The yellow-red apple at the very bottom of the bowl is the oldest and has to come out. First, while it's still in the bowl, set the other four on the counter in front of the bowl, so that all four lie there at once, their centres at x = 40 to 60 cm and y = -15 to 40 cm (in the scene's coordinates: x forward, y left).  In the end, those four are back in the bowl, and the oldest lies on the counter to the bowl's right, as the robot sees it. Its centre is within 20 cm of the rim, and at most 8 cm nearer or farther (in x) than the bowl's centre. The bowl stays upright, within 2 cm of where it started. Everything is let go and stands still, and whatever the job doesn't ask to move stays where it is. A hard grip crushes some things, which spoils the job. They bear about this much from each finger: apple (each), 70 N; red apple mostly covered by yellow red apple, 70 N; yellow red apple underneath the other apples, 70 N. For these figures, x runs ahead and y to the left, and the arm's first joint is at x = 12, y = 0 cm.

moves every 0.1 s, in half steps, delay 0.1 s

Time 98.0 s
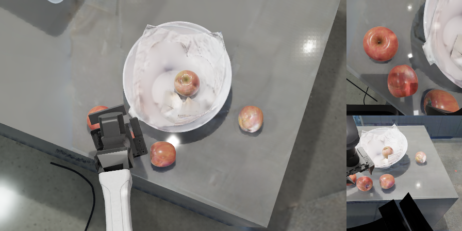C576 R468803307494591540596494528075

hold
hold
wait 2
R497522510
R496542518
R494544519
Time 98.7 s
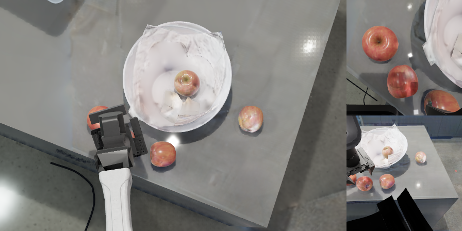C576 R468805308494592540596494528075

R494542519
R492530523
R493524527508500501500
R494518523506500501500
R496516518
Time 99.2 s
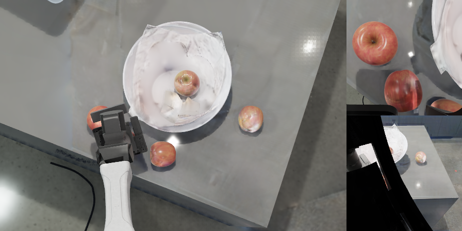C576 R467813310494592538596494528075

R496514516
R497514514
R497516512
R497512508
R497512508
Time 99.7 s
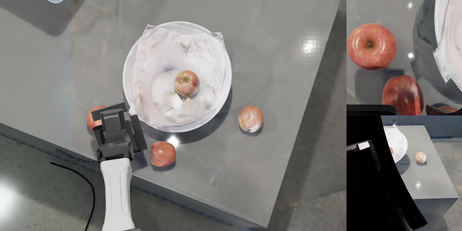C576 R467816312494592539596494528075

R497512510
R497510508
R499506506
hold
hold
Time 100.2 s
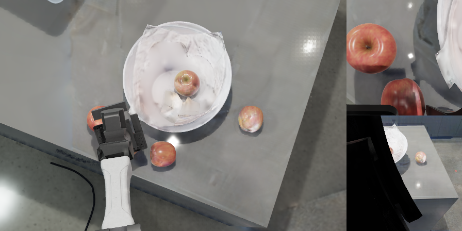C576 R467818313494592540596494528075

hold
R498500502500500500480
R498500500500500500480
R500500500500500500484
R500500500500500500485
R500500500500500500485
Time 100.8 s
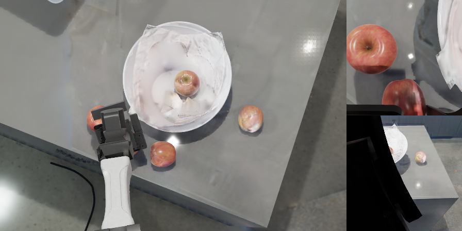C576 R467818313494592540596494529070

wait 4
R500468502
R500436502
R503390506506496499490
R503352514516494498490
R506328520528492497490
R510314517536490497490
R511356507530492497490
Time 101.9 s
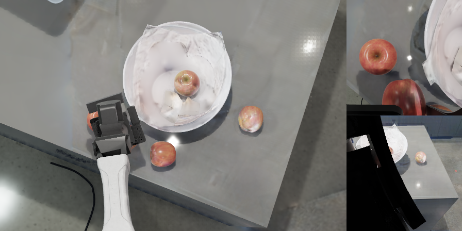C576 R467798317494589545595491531070

R518362516536494495490
R522366524538494494490
R537364555539496492490
R552354583545500490490
R547384570537500492490
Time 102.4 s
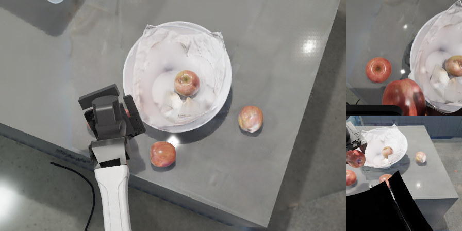C576 R470777324494579561593483532070

R545438570525502490490
R540486566513500491490
R542500580511500489490
R537486571515500493490
R537476573519500492490
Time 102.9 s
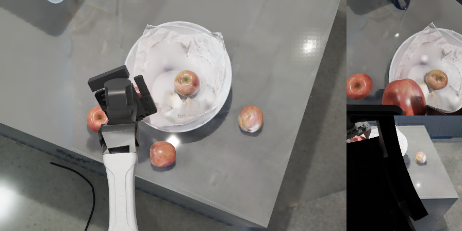C576 R478779335499578563593477530070

R537472577523500492490
R541480589523500492490
R535482575521500492490
R535494571517498492490
R535498569517498492490
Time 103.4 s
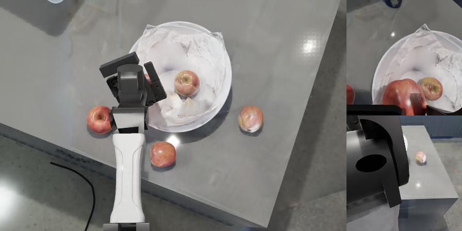C576 R484785345502577564592473529070

R538502581519498492490
R531490569519498492490
R530496565515498493490
R528500566513498493490
R526494564516498494490
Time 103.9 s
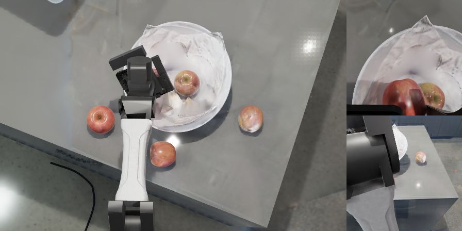C576 R488795354504578562591471531070

R528504558512500495490
R527506548508500495490
R522492542510500497490
R520488536508500497490
R517484531508500497490
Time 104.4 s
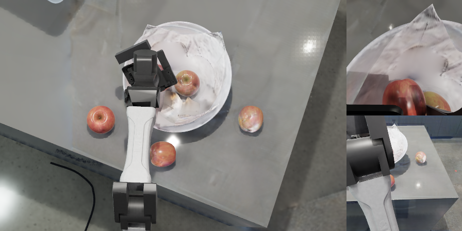C576 R491805359505580559590471532070

R515482531508500499490
R514486523506500499490
R514488517
R511488515504500500490
R509482515
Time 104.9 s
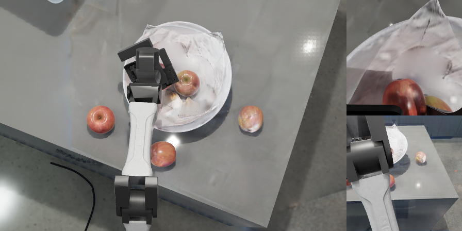C576 R492808361506581558590471532070

R509484515
R509484515504498500490
R509482515
R509480513
R509476511506500499490
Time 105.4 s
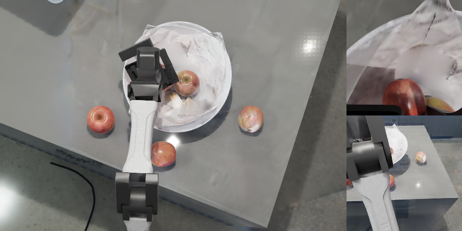C576 R492811362505582556590472533070

R509470511508500499490
R509470513508500499490
R509470513508500499490
R509470513508500499490
R509472513508500499490
R507478509506500499490
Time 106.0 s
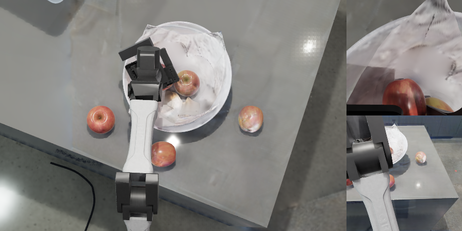C576 R492809363506581558590471532070

R505488506
R504494502
R502496500
hold
hold
R502498500500500500514
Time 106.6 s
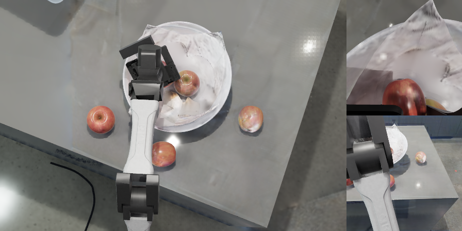C576 R493807364505581559590471532070

R502498500500500500505
R502498500500500500505
hold
R498504496
R498504496
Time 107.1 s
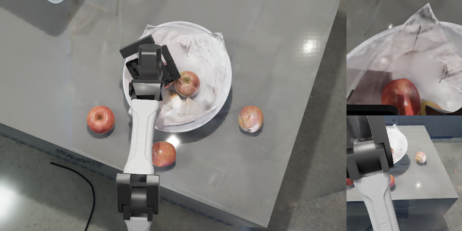C576 R493807364505580559590470532074

R500504496
R497480486500502502500
R496456476
R485422453503508508500
R475388430507514515500
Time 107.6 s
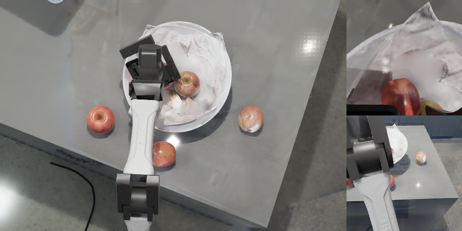C576 R493805362505581559590471532074

R462386419512518519500
R452406414510518521500
R444440417506516524500
R452484442500510518500
R444506443498510520500
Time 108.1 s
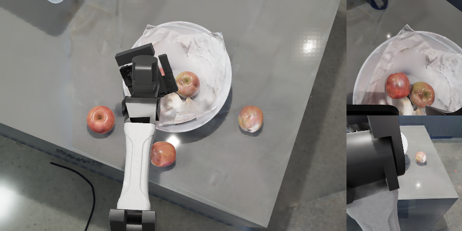C576 R489784349505575566595477520074

R438510438500510522500
R430504424504510526500
R443488447508508521500
R440484456514508523500
R436494458514508525500
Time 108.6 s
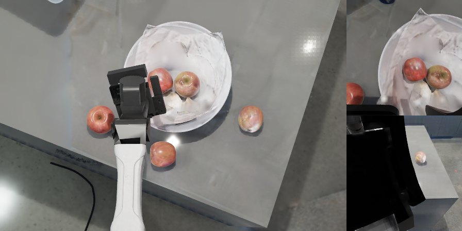C576 R481784337501575566598486514074

R426514439511506529500
R437514454506504524500
R436516460508502523500
R434520462510502525500
R425532447509500527500
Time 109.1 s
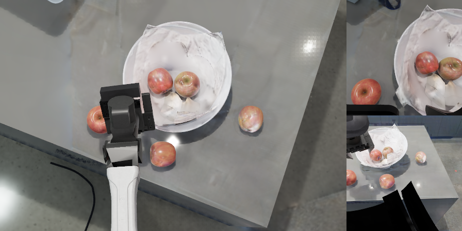C576 R472788327496572569599496510074

R436522460504500524500
R437524470506498524500
R435530474508498523500
R432544464506496522500
R439538468502494520500
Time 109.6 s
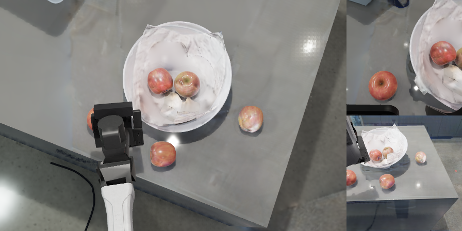C576 R463795319488570571599506511074

R448530483504494516500
R457524494505496514500
R459524494505494512500
R461526492503494510500
R467524491501494510500
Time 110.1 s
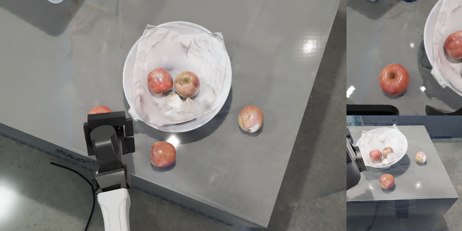C576 R457800317483568572599510514074

R471524493501496508500
R473526495499496506500
R474530496497496506500
R476534496494496505500
R479540494494496505500
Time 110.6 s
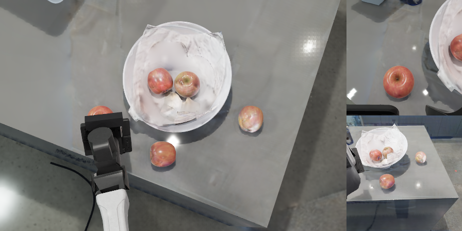C576 R455801319481565574598511515074

R481538490492496505500
R483532488492496505500
R483528488492496505500
R483526488492496505500
R483526488492496505500
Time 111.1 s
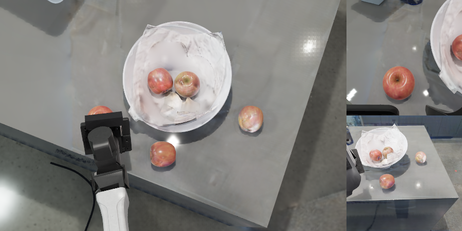C576 R454802319481565574598511515074

R483528486492496503500
R485526485492498503500
R489518489494498503500
R496506496
hold
